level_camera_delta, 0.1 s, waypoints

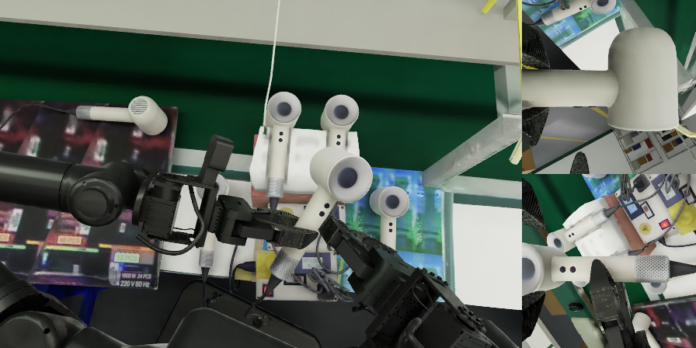R 133 645 106, -17 77 62, -82 -46 33, 68. L 83 729 113, 93 36 -9, 27 -81 -52, 40. Camera 1148, 0 96 28, 100 0 0

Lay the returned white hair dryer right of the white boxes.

R491500497499498502499 L505496500500501499460
